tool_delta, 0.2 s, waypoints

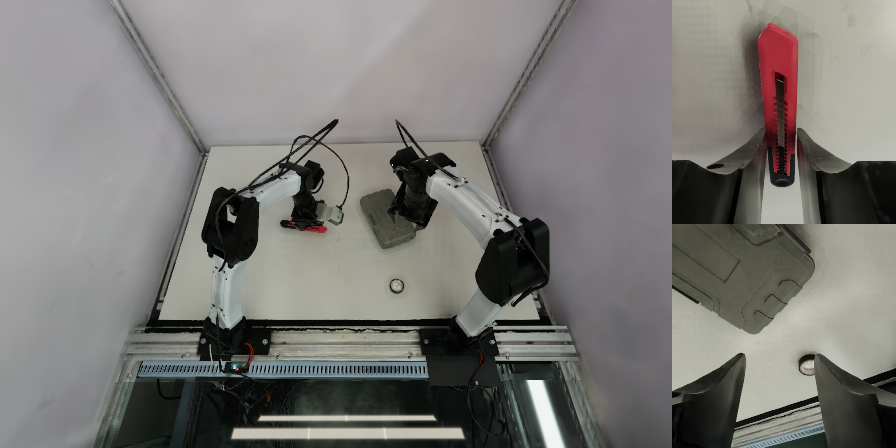R 183 714 420, 13 97 22, 87 -1 -49, 56. L -126 824 482, 15 99 -7, -18 -4 -98, 23. Camera 851, -2 86 51, 100 3 0

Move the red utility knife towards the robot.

R499500501500500500501 L569517474513501426477
